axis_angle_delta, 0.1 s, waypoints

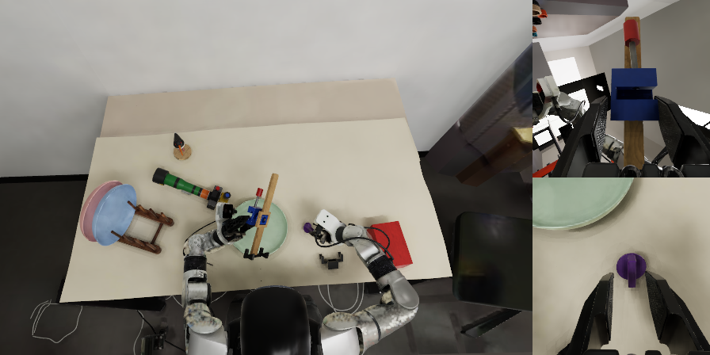R 307 -151 39, 37 57 -73, 83 -56 -2, 28. L 300 45 194, 19 -74 65, -19 62 76, 41. Camera 29 24 1023, 43 -3 -90, -3 -100 1

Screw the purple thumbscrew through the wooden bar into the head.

right position: 0.7 0.7 -1.8; rotation: -1.00 -0.02 0.01 1.8; gripper: 2.8
left position: 0.0 0.0 0.0; rotation: -0.11 -0.03 0.99 0.5; gripper: 0.0
